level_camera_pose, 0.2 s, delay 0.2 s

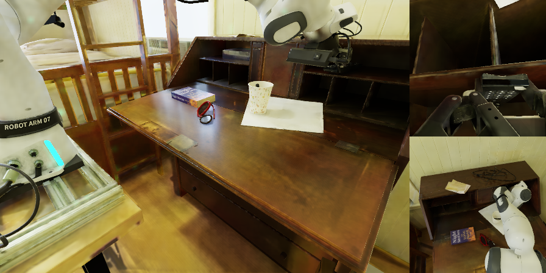R 453 145 739, 62 69 37, -51 0 86, 52. Camera 299, -1 49 87, 100 3 0
R613536435562569537449500586052

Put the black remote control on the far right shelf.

R613537435562569537449500586064
